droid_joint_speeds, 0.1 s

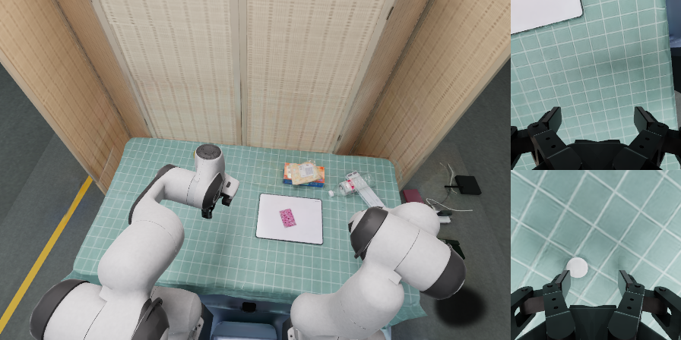R joints -20 12 -14 -151 8 162 62, 336 -495 36, -2 1 -100, -52 85 2, 56. L joints 0 -26 -15 -151 -5 123 48, 366 158 252, -4 5 -100, -97 23 5, 85. Camera -82 -18 1208, 55 3 -84, 10 -100 2

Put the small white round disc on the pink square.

[0.01, 0.02, -0.02, 0.04, 0.03, -0.06, -0.02, 0.34, 0.31, -0.39, 0.23, -0.09, 0.12, -0.34, -0.02, 0.00]
